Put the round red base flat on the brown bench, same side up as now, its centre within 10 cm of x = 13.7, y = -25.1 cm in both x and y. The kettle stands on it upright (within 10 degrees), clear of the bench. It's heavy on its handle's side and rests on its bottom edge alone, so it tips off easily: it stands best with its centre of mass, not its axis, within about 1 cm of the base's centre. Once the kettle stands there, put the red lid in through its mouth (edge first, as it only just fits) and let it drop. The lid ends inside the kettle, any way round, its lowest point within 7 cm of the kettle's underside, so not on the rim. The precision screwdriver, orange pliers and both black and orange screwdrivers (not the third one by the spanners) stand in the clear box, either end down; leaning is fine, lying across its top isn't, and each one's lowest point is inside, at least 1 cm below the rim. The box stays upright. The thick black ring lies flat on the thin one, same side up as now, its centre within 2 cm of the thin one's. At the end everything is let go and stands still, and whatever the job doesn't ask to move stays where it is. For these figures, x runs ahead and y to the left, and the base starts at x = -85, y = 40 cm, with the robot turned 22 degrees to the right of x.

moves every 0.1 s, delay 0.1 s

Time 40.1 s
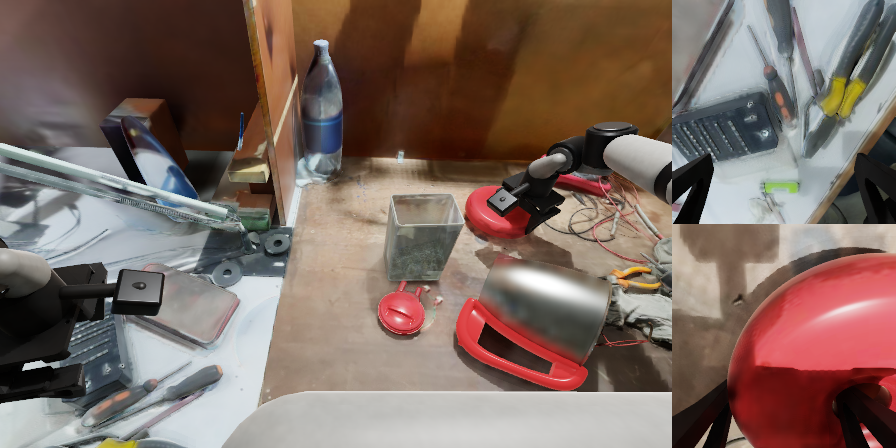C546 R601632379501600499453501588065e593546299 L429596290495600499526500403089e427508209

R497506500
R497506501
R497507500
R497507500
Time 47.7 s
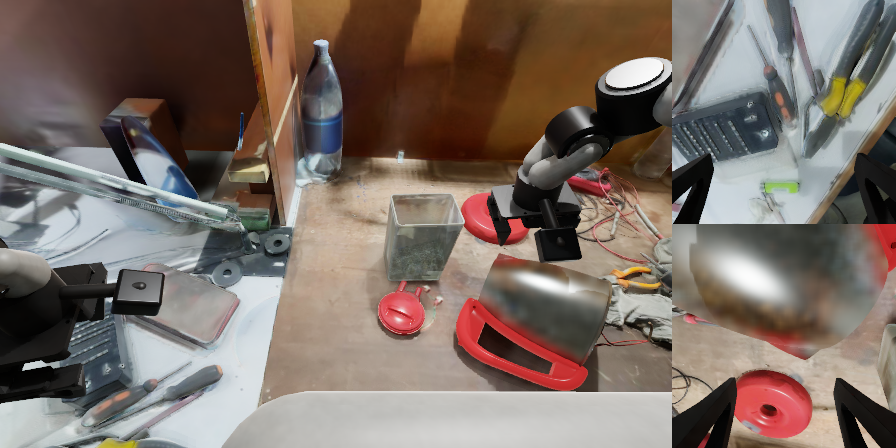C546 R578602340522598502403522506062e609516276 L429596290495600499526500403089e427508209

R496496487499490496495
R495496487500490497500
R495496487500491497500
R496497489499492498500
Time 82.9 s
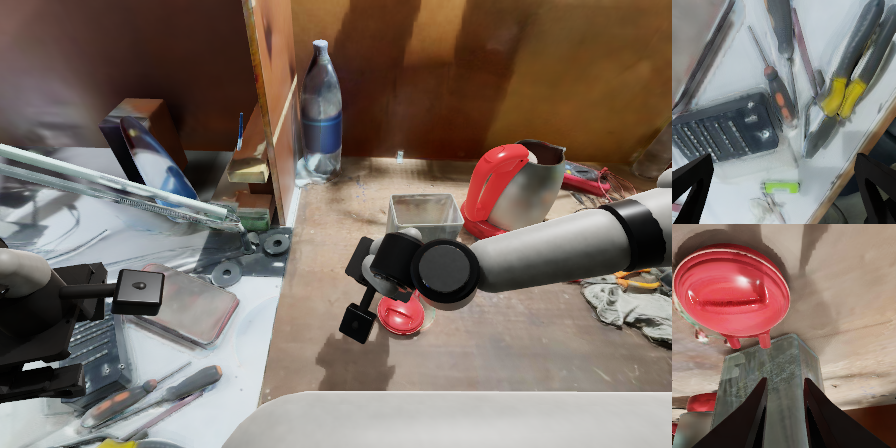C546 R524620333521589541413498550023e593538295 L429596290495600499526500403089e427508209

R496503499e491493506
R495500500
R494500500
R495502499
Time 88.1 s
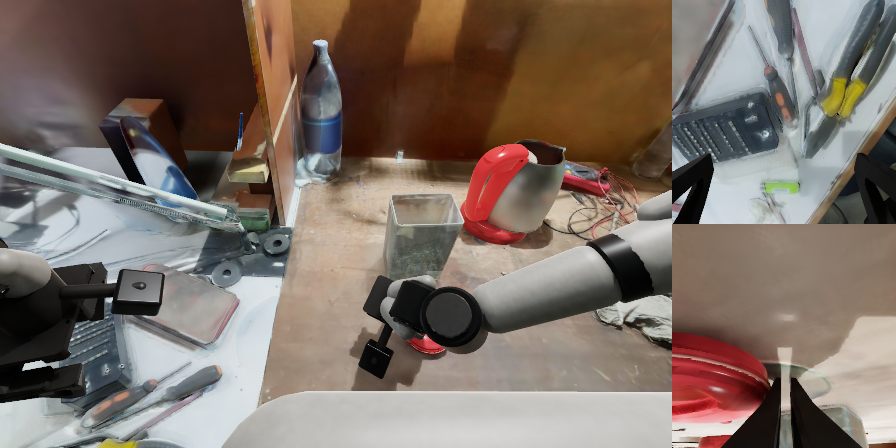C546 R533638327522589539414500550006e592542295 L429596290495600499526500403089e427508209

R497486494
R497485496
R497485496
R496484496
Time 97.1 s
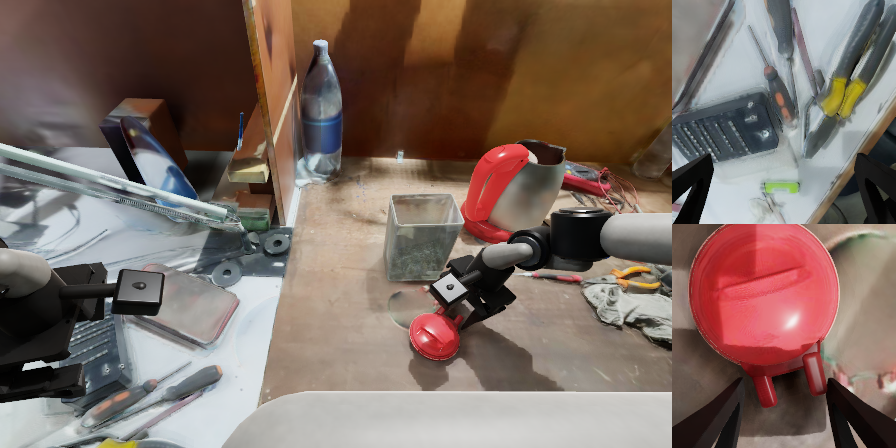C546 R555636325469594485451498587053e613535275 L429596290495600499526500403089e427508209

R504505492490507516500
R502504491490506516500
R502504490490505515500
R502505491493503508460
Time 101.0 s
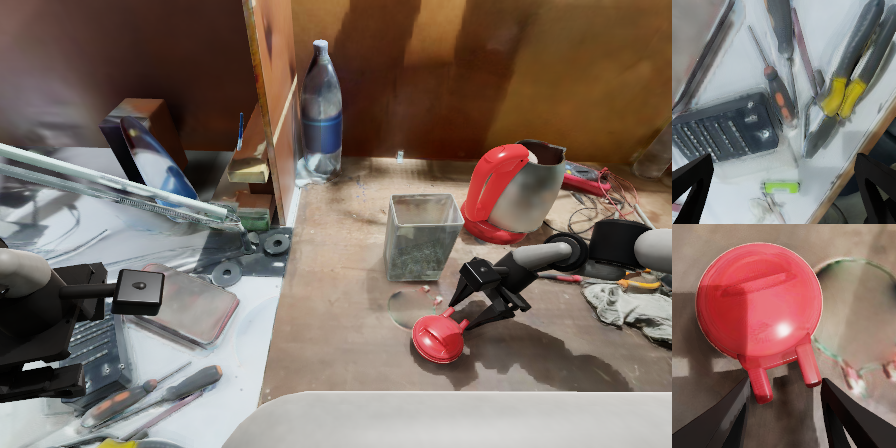C546 R556633322443579477462500592046e616538272 L429596290495600499526500403089e427508209

R507484504502500496490
R506485503501500495490
R505485502501500495490
R503487502502500497490
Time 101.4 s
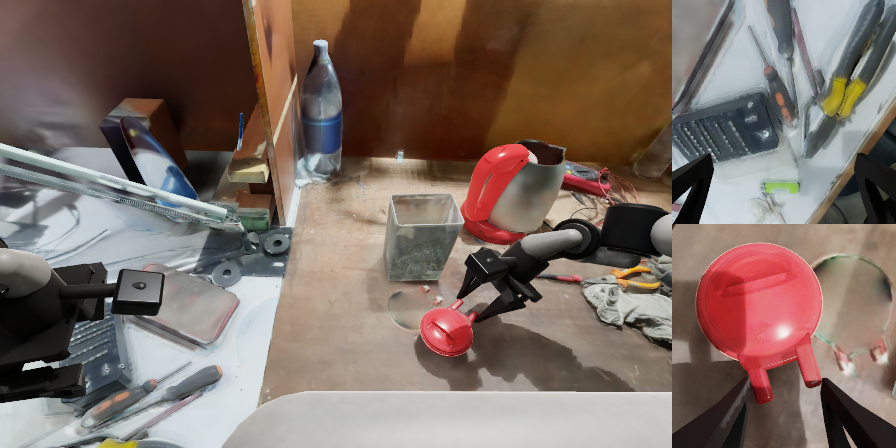C546 R559628323448582478462500592046e616532270 L429596290495600499526500403089e427508209

R506488503502501496490
R509489503501501495490
R510487505502500495490
R510487506502500494490
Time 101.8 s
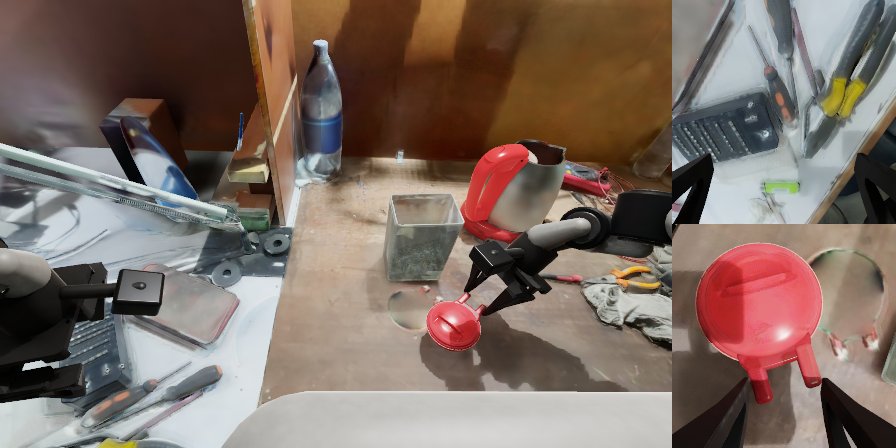C546 R561623324452585480463501593046e617528268 L429596290495600499526500403089e427508209

R510488505502500494490
R510488505503500494490
R511489505503500493490
R508492503501500495490
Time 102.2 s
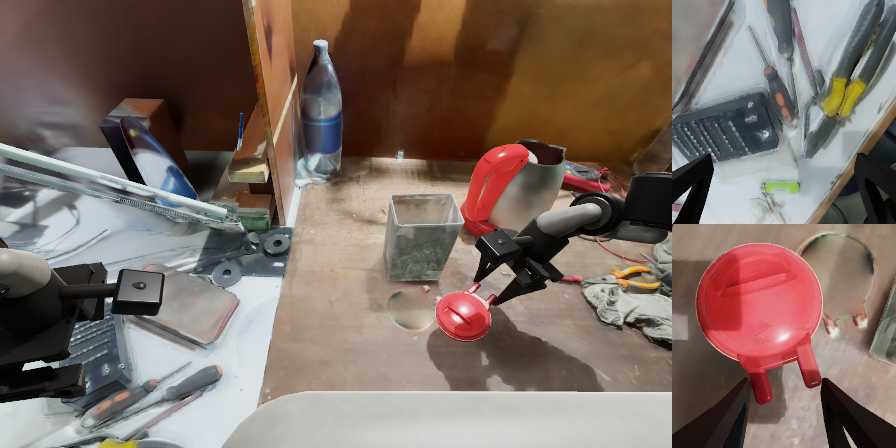C546 R565619326458589483464501593046e617524267 L429596290495600499526500403089e427508209

R507491504501500495490
R508490505502500495490
R509487507503500494490
R510488507503500493490
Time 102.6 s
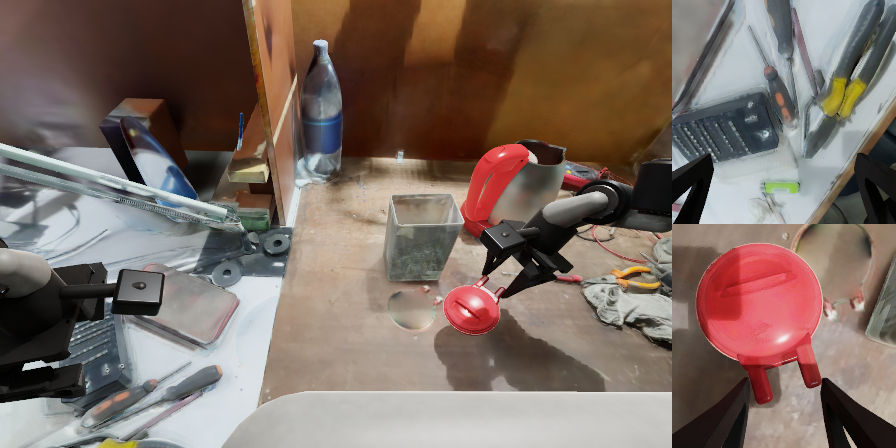C546 R568616328463592484465502594046e617522265 L429596290495600499526500403089e427508209

R510487507503500493490
R510488506502500494490
R510488506502500494490
R506492504502500495490
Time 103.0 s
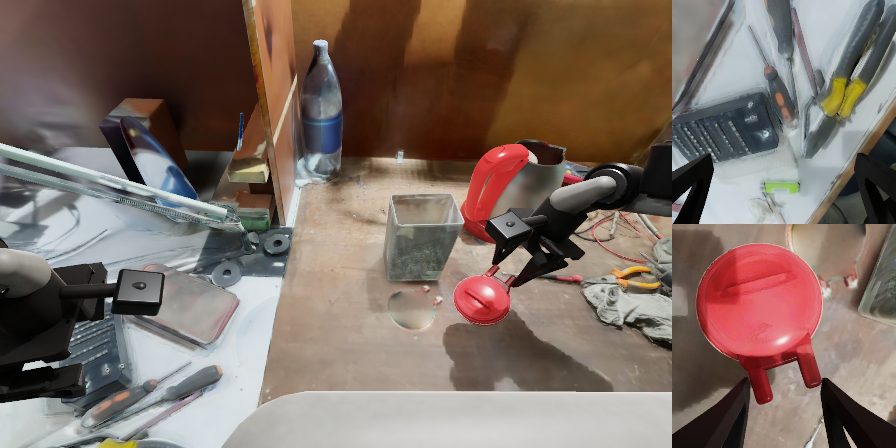C546 R572612330470595487465502594045e616519264 L429596290495600499526500403089e427508209

R505491505502499495490
R507490506502500495490
R509488508502500494490
R509487508503500493490
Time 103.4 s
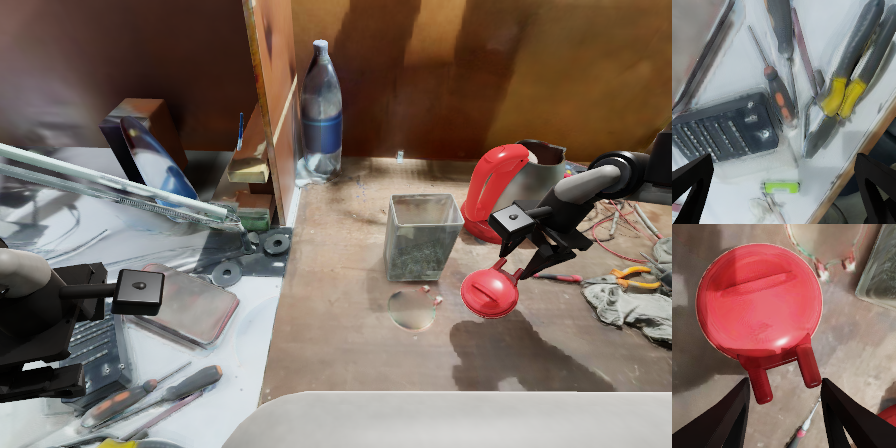C546 R574609332476596488466503594045e616517263 L429596290495600499526500403089e427508209

R508486508503500493490
R507486508503500494490
R509487508503500494490
R508487509503500493490
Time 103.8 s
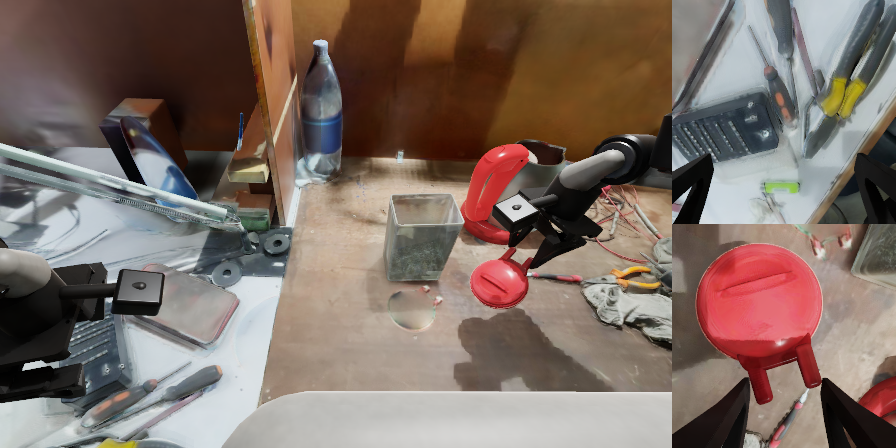C546 R578605334484598491467503594045e616515263 L429596290495600499526500403089e427508209

R508486509502500493490
R506485510502500494490
R506485511503500494490
R506485512504499494490
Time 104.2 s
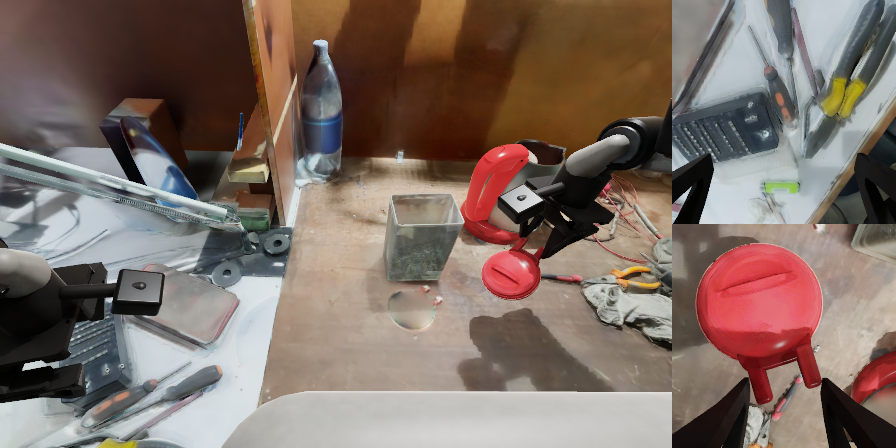C546 R581600337492599492468505595045e615513262 L429596290495600499526500403089e427508209

R506486512503499494490
R506485512503500494490
R504488510503500495490
R505488510503500495490
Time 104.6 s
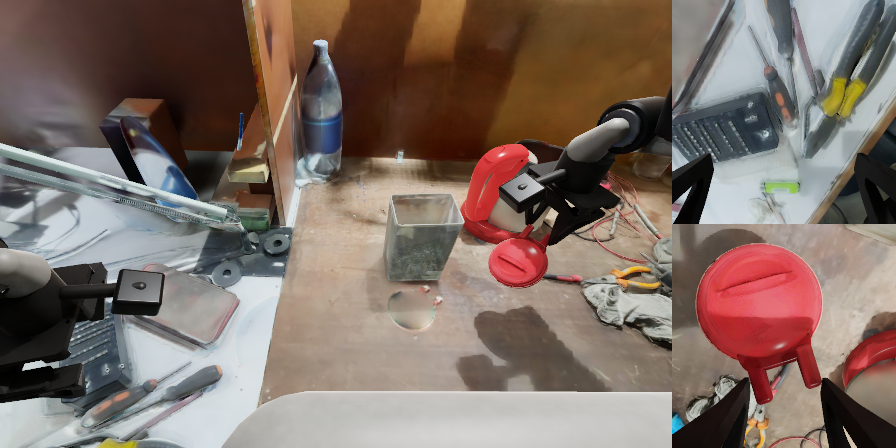C546 R583596340498600495468505595045e614512263 L429596290495600499526500403089e427508209

R505487511503500494490
R505485513503500494490
R506485513503500494490
R507485513503501494490
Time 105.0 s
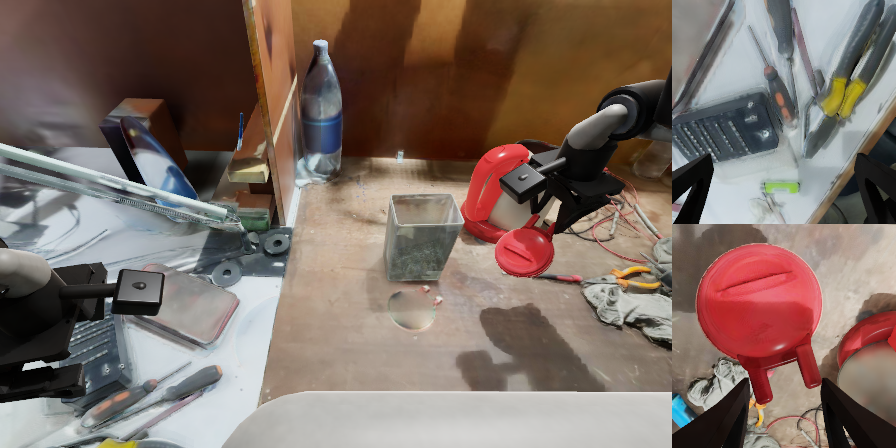C546 R585593342505600496469505595045e614511264 L429596290495600499526500403089e427508209

R507485513503501493490
R507484513504500493490
R503489510503500496490
R504489510503500496490
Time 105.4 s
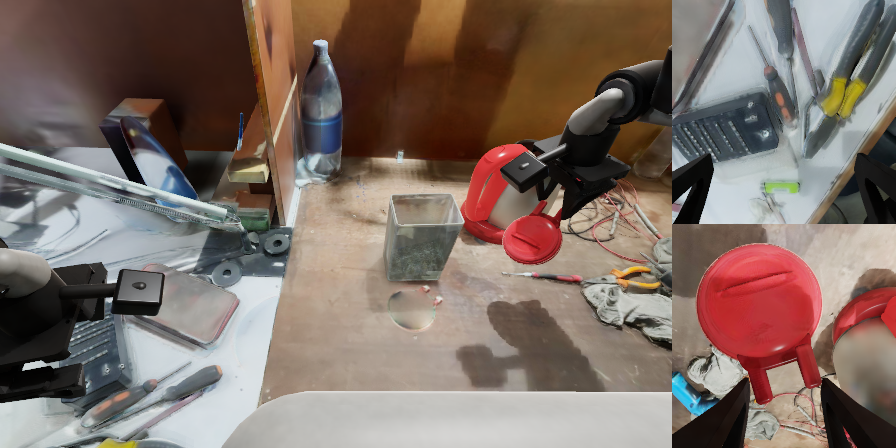C546 R588589346512599499470505595045e613510265 L429596290495600499526500403089e427508209

R505488512503501494490
R506485513503501493490
R505484514503500494490
R505484514503500494490
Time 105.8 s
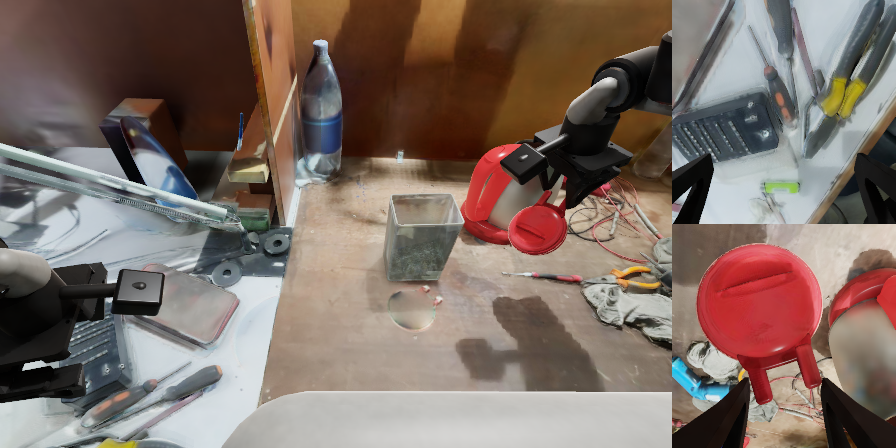C546 R590585349519598500471505595045e612510266 L429596290495600499526500403089e427508209

R506484514503501494490
R505485513503501494490
R505485514504500493490
R504485514504500493490e491491506
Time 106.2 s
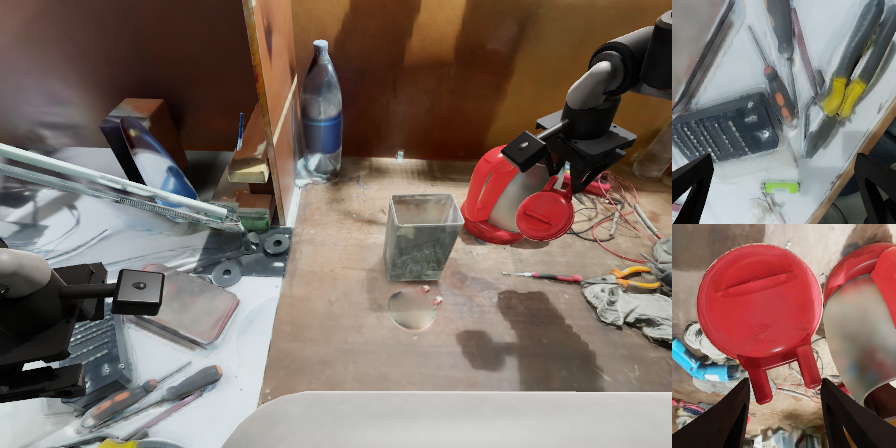C546 R592581353526596503472505596045e610509269 L429596290495600499526500403089e427508209

R504485514503500494490e490491507
R503485514503500494490
R502486514503500494490
R503486513503500494490
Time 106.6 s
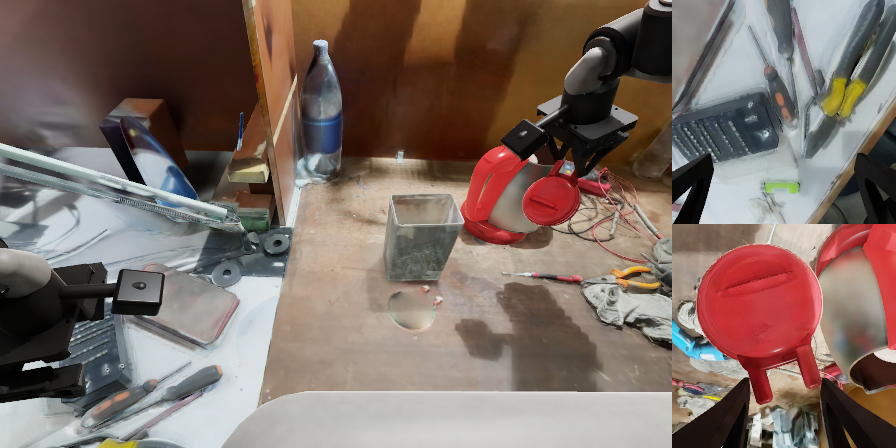C546 R594577357534594505472505596045e608507271 L429596290495600499526500403089e427508209

R505486513503501494490
R503489510503501496490e491492504
R502489511503500496490e489491505
R501487513503500495490
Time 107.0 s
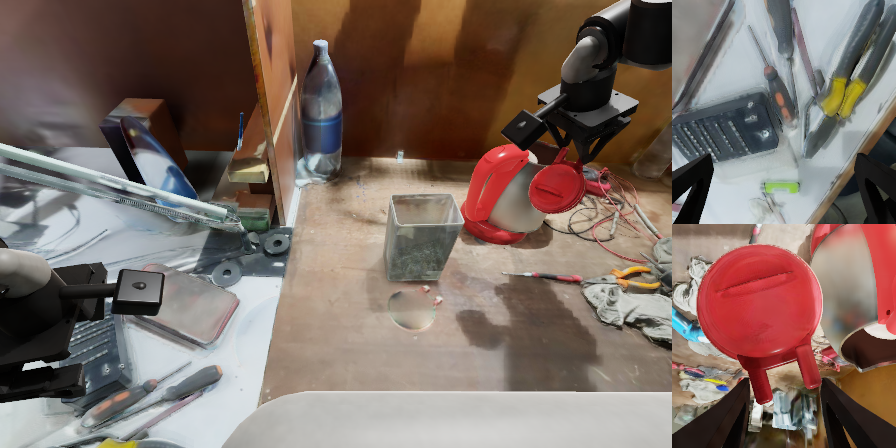C546 R596573361540591506474505596045e605506273 L429596290495600499526500403089e427508209

R501486516504500494490
R502487515503499494490
R504488514503500494490
R505488514503501493490e487492508
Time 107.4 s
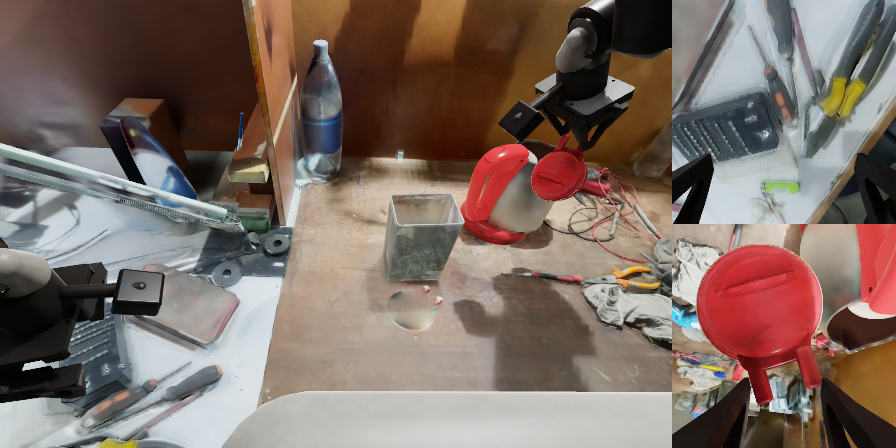C546 R597570366546588509475504597045e602504276 L429596290495600499526500403089e427508209

R502487514503500493490e484491508
R499488512503499496490
R498489513503499497490
R502490515503500495490
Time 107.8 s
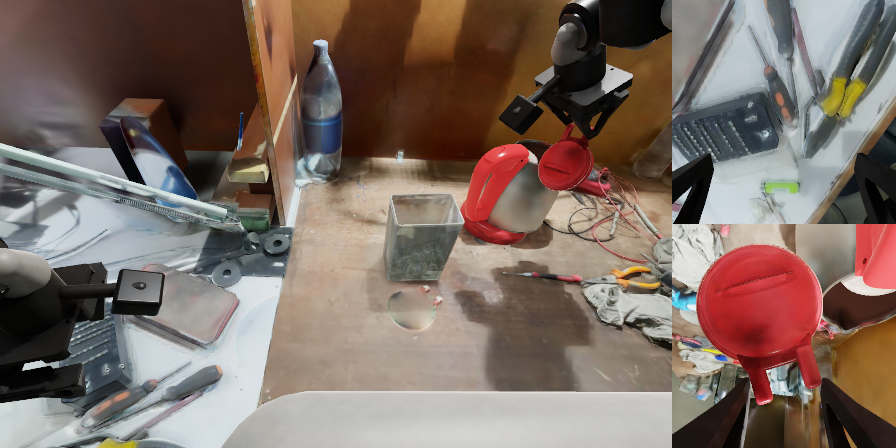C546 R599567369552585509476504597045e598503279 L429596290495600499526500403089e427508209

R503489517503500493490
R501490516503499494490e484495510
R502491516503499494490e483494509
R501489516503499494490
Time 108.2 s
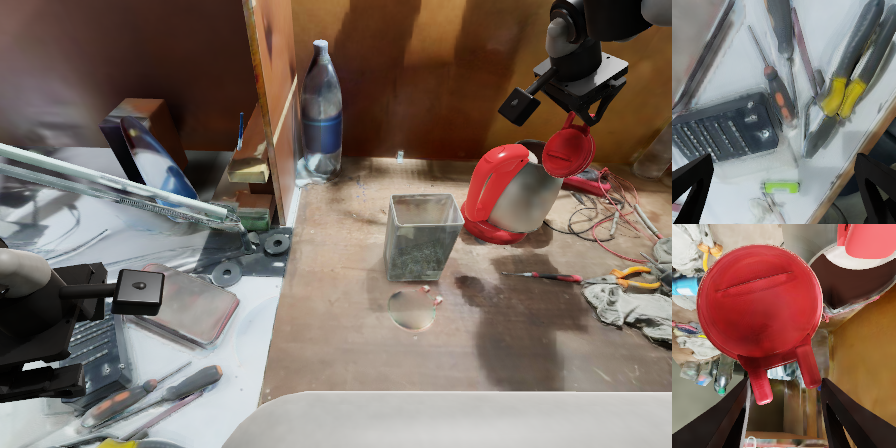C546 R601565374559580511478503597045e594503283 L429596290495600499526500403089e427508209

R499489517503499494490
R501492518503499493490
R504496517503499493490
R503500516502499494490
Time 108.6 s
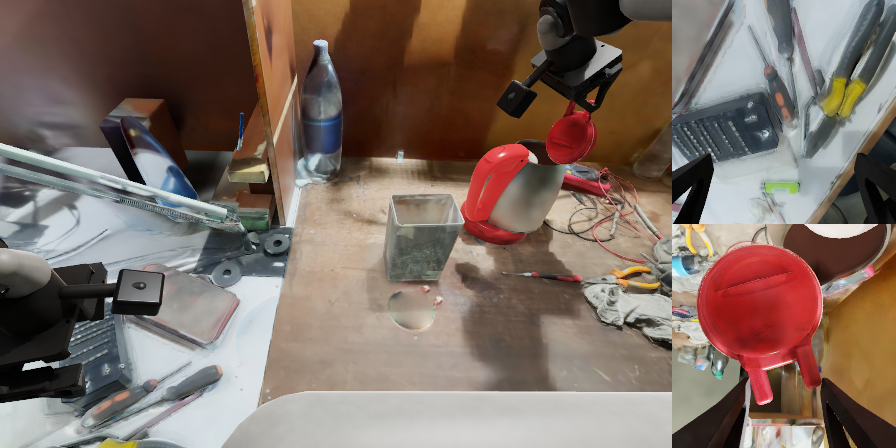C546 R603562380565575513478502598045e590503286 L429596290495600499526500403089e427508209

R503501516502499494490e483503512
R502500516502499494490e481502512
R500499515502499495490
R498497515503499495490
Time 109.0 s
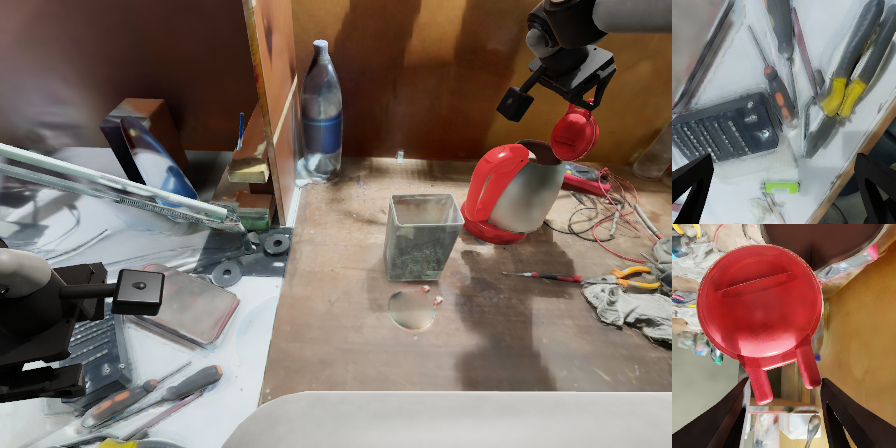C546 R606563385571569513480502598045e585505291 L429596290495600499526500403089e427508209

R499497512502498496490
R498503508501498498490
R500505507502499498490
R500505507502499498490
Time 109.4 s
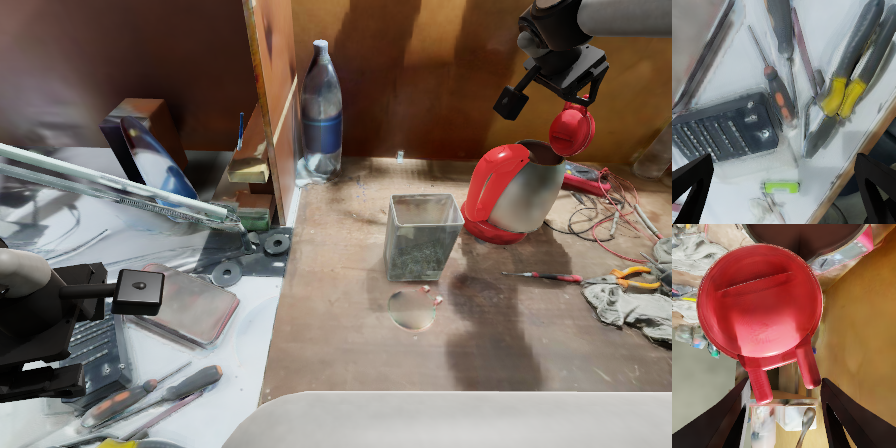C546 R606563388573566514479502598045e582506293 L429596290495600499526500403089e427508209

R499506506e491502505
R500505506502499498490e491501504
R499503505
R498501506
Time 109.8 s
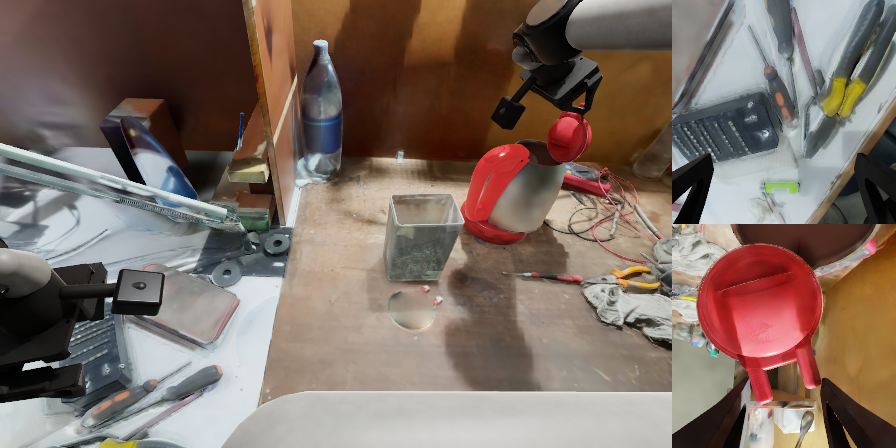C546 R607567389575565514479502598045e580508295 L429596290495600499526500403089e427508209

R499501505502499498490
R499501504
R498502504
R500502504
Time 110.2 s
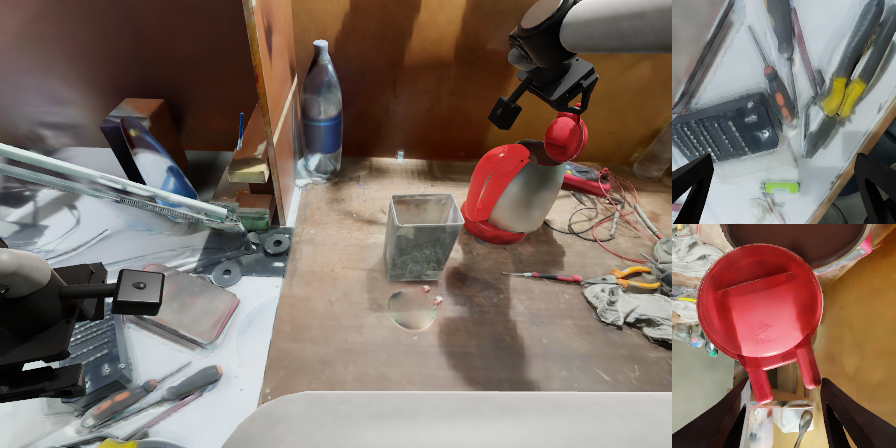C546 R606568390575564515479501598045e580508295 L429596290495600499526500403089e427508209

R500503504
R500503503
R500503503
R499504503
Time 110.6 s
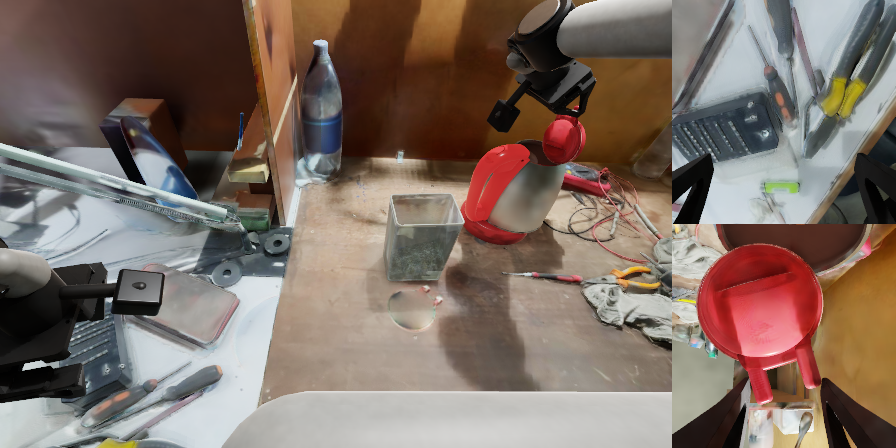C546 R606569390575564515479501598045e579509296 L429596290495600499526500403089e427508209

R499506502e494501502
R499507502e494501502
R497505501
R495503502
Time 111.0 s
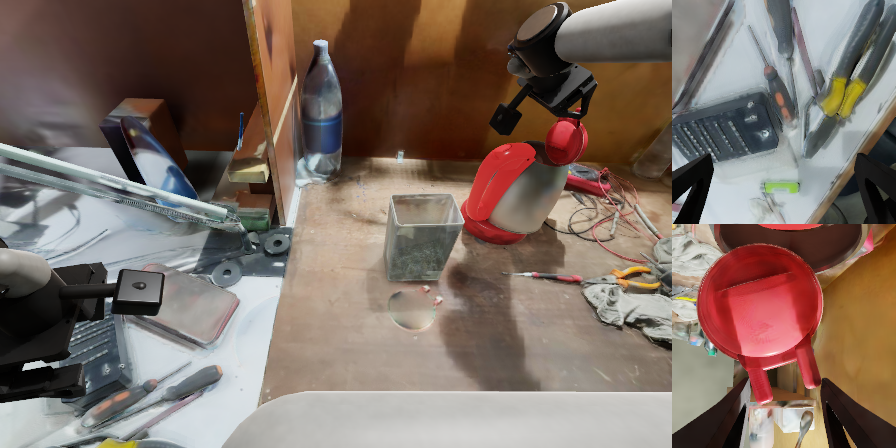C546 R608570390576563516479500598045e578509296 L429596290495600499526500403089e427508209

R496503502
R496503502
R496503501
R496503501
R497503501
R497503501
R497502501
R498502501
R498502501
R498502501
R498503501
R497502501
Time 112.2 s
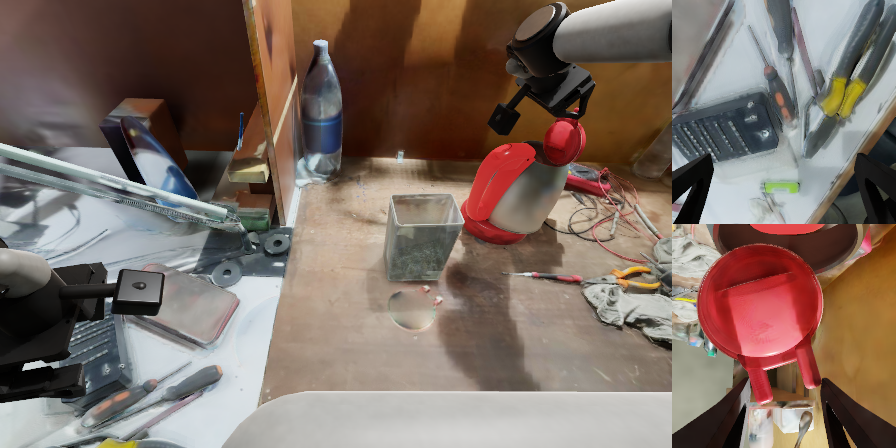C546 R607570391576563516479500598045e578509296 L429596290495600499526500403089e427508209

R498502500
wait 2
R498501503
R497501505500498500490
R496501506
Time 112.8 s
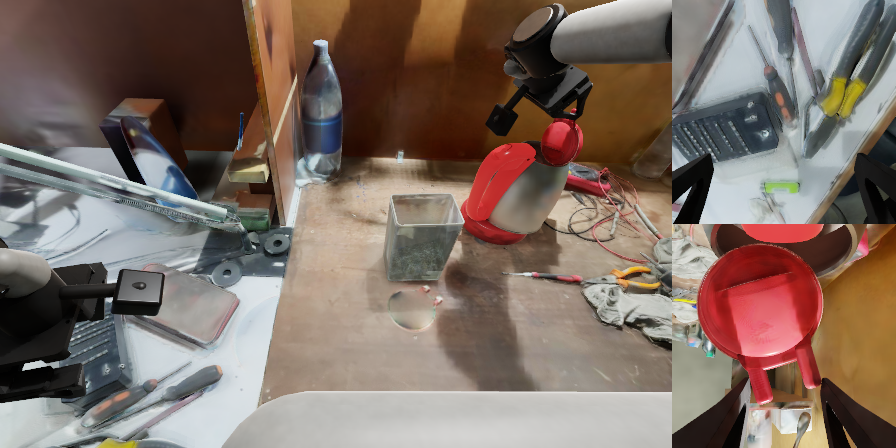C546 R606571391576563517478500598045e578510296 L429596290495600499526500403089e427508209

R498500506
R498500506500498500490
R497500506
R498500507501497499490
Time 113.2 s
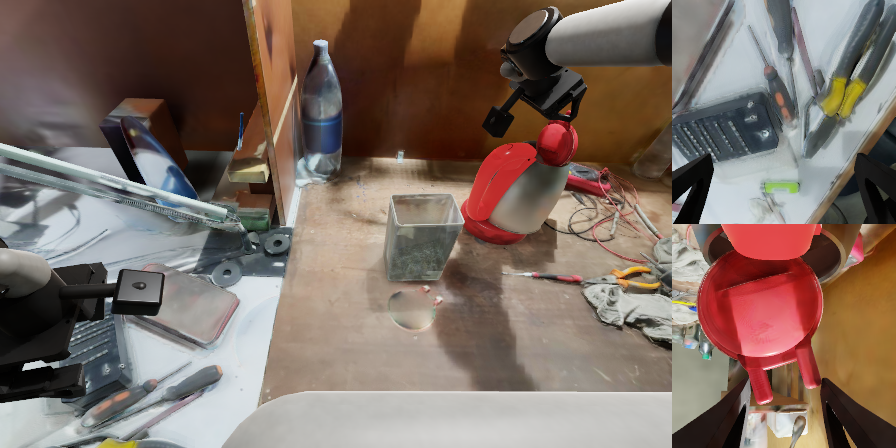C546 R605572392575564517477501597045e577511297 L429596290495600499526500403089e427508209

R499499507501497499490
R499498505
R500498504
R500499504
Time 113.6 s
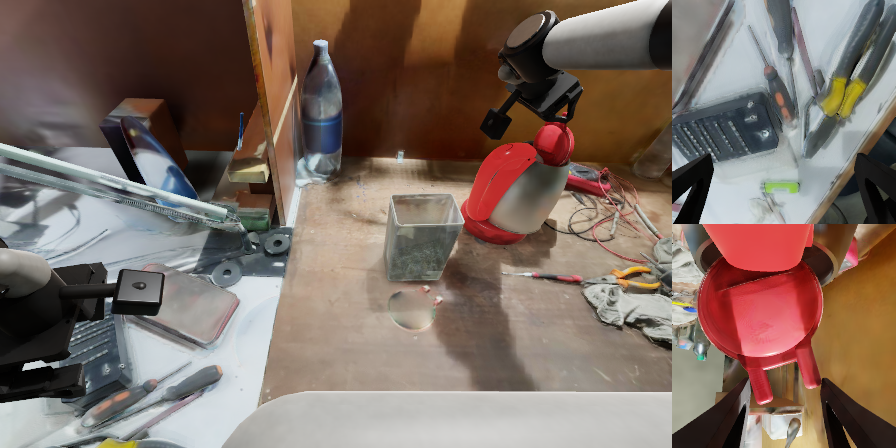C546 R605574393575564519475501597045e577511298 L429596290495600499526500403089e427508209

R500501504
R500501503
R500501503
R500499503
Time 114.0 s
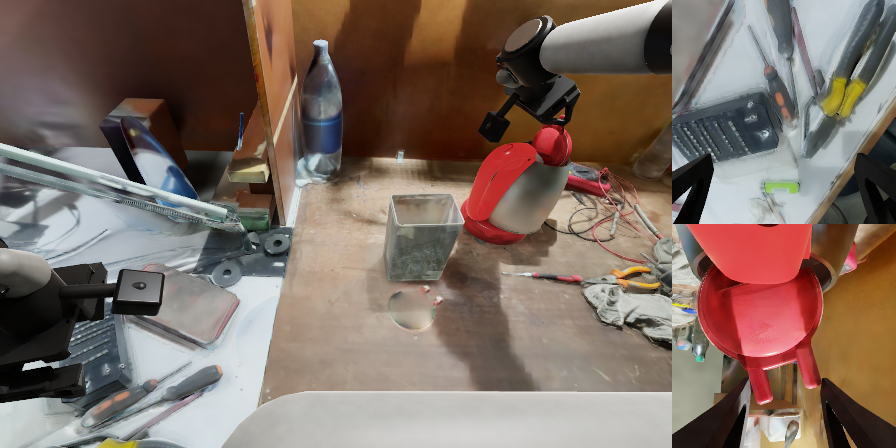C546 R605575394575564519475501597045e577512298 L429596290495600499526500403089e427508209

R500498502
R501497502
R501497502
R501497502
R501496502
R501497502
R501497502
R501497502
R501496502
R501496502
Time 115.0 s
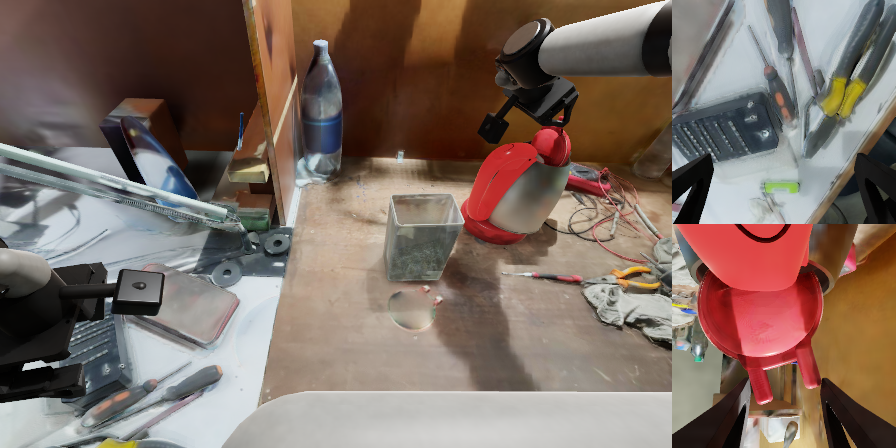C546 R605576394575564519474501597045e577513298 L429596290495600499526500403089e427508209

R501497502
R500497502
R501497502501500499514
R500498501501500499514
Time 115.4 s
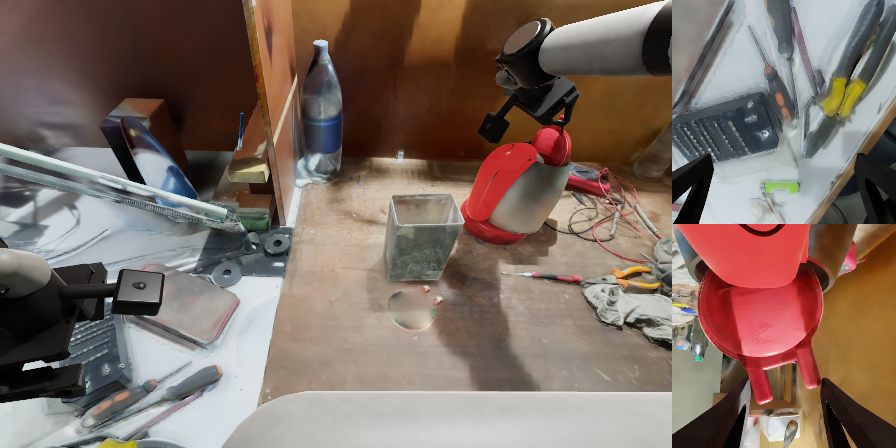C546 R605575394575564519474501597045e577513298 L429596290495600499526500403089e427508209

R500498501501500500513
R500498501500500500505
hold
hold
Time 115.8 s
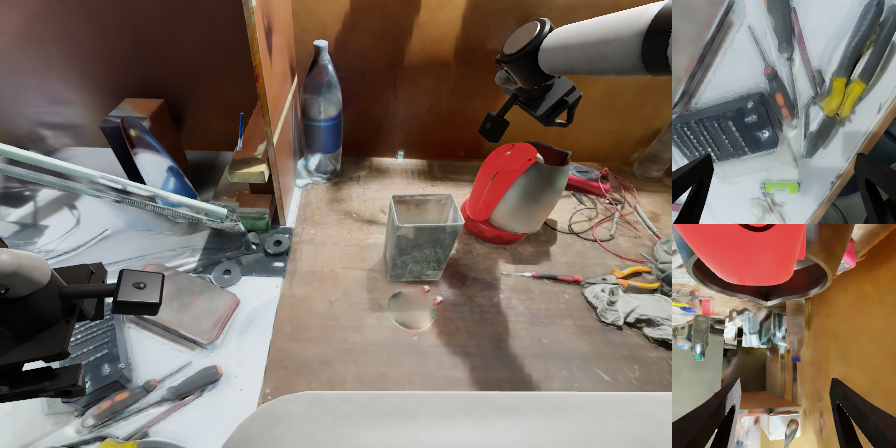C546 R605575394575563519475500597058e576513299 L429596290495600499526500403089e427508209

hold
hold
hold
hold
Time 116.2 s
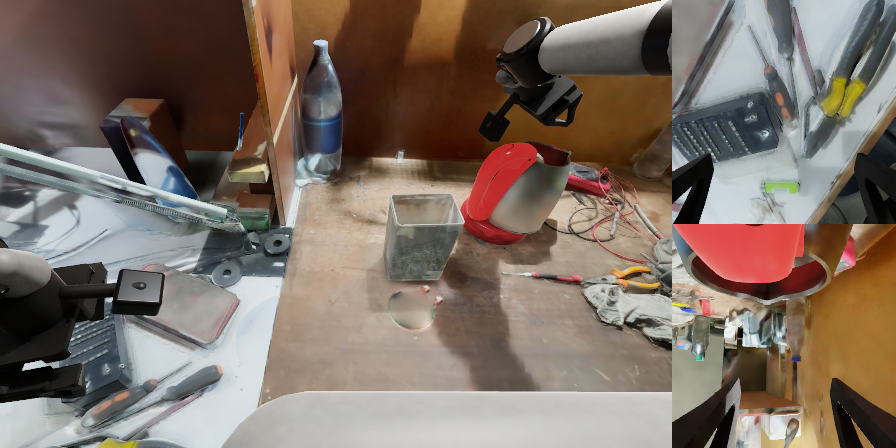C546 R605575394575563519475500597058e576513299 L429596290495600499526500403089e427508209

hold
R499494500
R500488500
R501484499
R501481497500501501500
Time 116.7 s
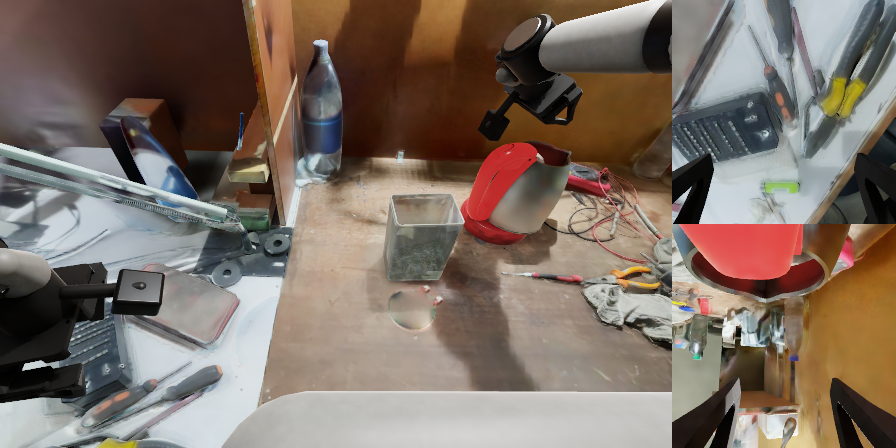C546 R604573395575563520474501596058e576512298 L429596290495600499526500403089e427508209

R502482495500501502500
R503484494500502503500
R502489495500501503500
R502498492500502505500
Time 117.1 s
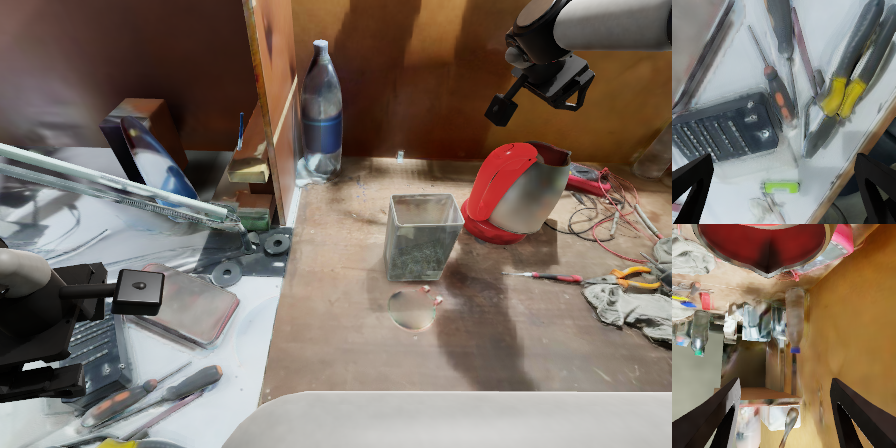C546 R605567394574564520474500597058e577508296 L429596290495600499526500403089e427508209

R502506487499502507500
R504509486499502508500
R506506486500503508500
R506505488501503508500
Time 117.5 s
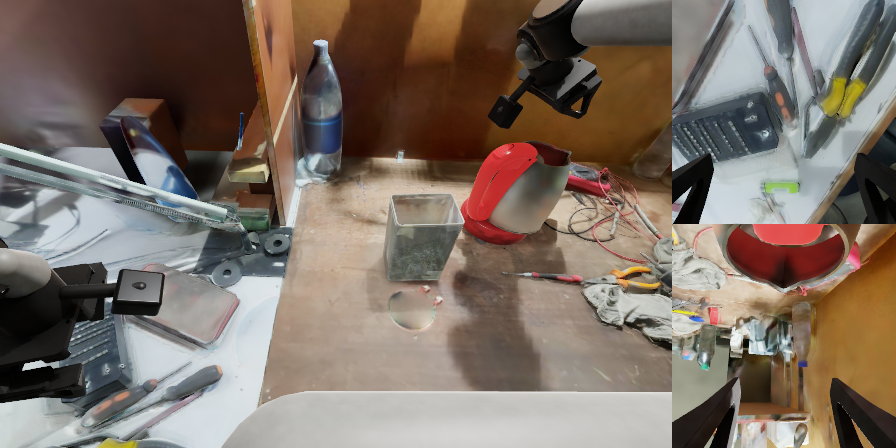C546 R606569389569571517476500597058e581507294 L429596290495600499526500403089e427508209

R505506488501503508495
R504507488501502508495
R504507488501502509500
R505507488500503509500
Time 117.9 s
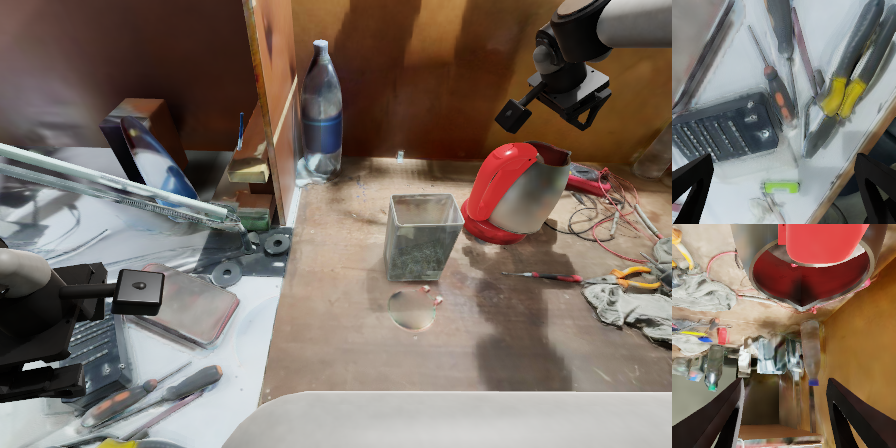C546 R607573385562577515479498598053e586506291 L429596290495600499526500403089e427508209

R505506489500503508500
R504508488500502508500
R502510487500502508500
R503509487500502508500
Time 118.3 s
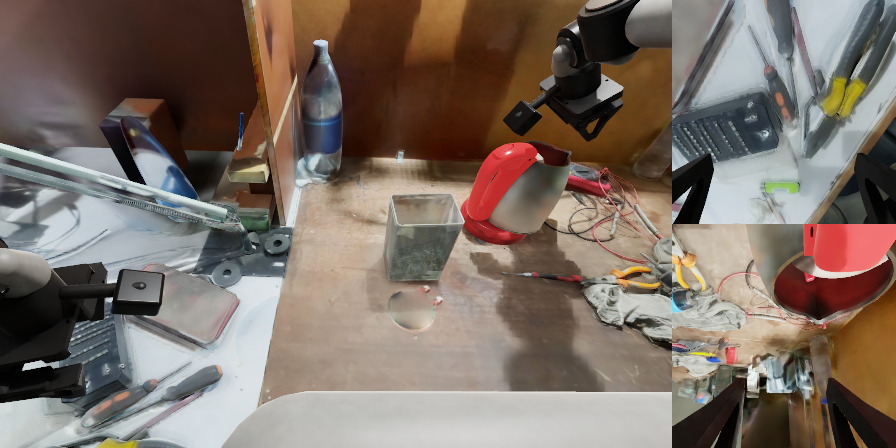C546 R609575380554583512483496598053e590505287 L429596290495600499526500403089e427508209

R503509488500502508500
R504509488500502509500
R503511487500502509495
R503513486500502509495
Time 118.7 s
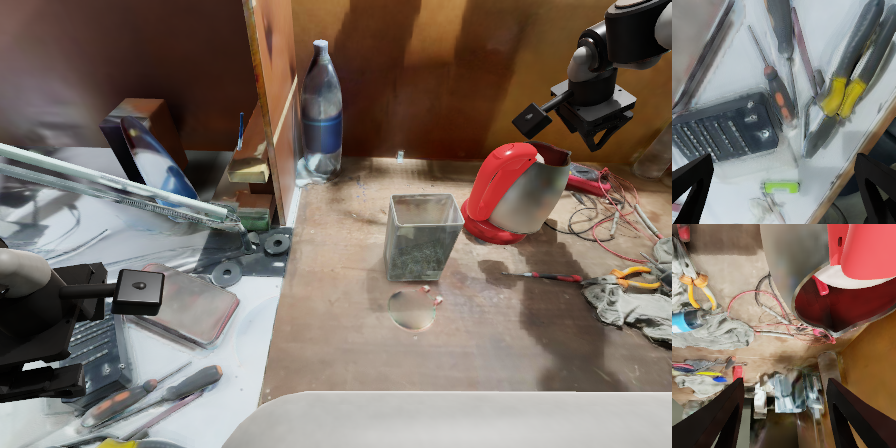C546 R610578376545588511486495599052e594504284 L429596290495600499526500403089e427508209

R503513486499502508500
R503512487499502508500
R502511487500502509500
R501508491500502506500
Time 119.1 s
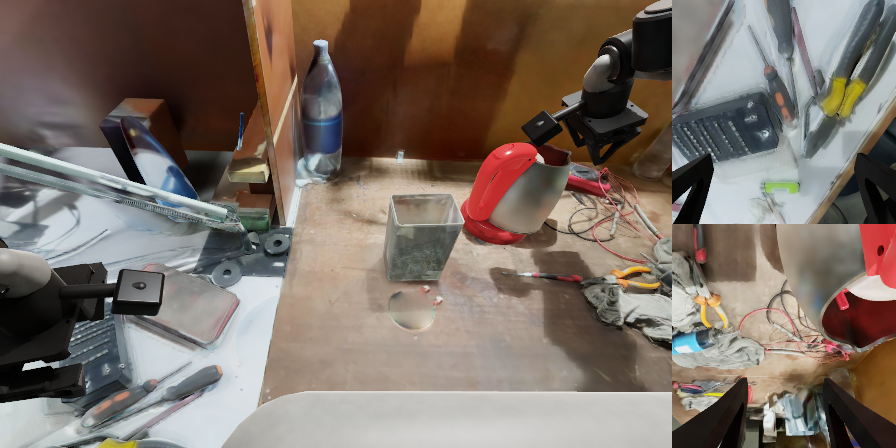C546 R612582372536593510489494599048e597505281 L429596290495600499526500403089e427508209

R502508491500502506500
R501510490500502507500
R502512487499502509500
R503512486499502509500
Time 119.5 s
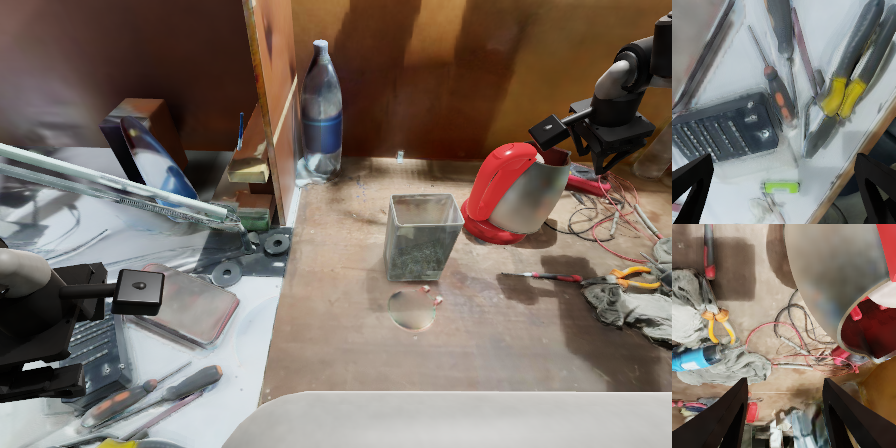C546 R613585368529595509492493599048e600505278 L429596290495600499526500403089e427508209

R502511488500502508500
R502511488500502508494
R501512488499502509494
R502512487499502509500
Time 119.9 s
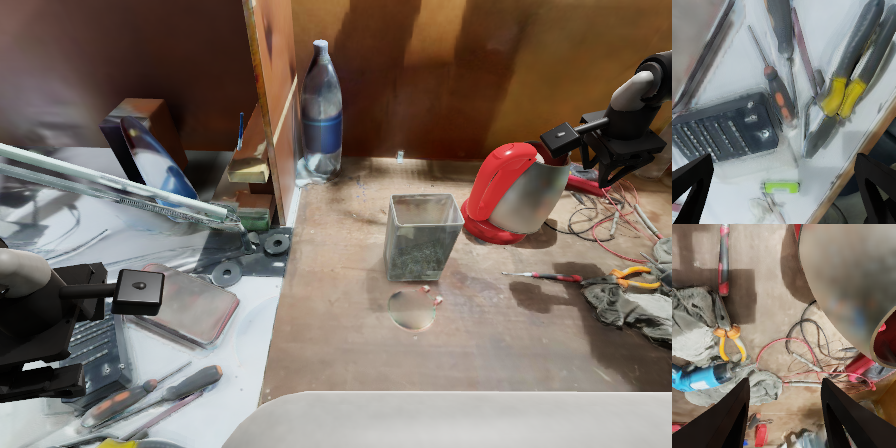C546 R614589364519598507495494600044e603506275 L429596290495600499526500403089e427508209

R503512488500503509500
R503511488500503508500
R501512488500502508500
R500512489500502509500
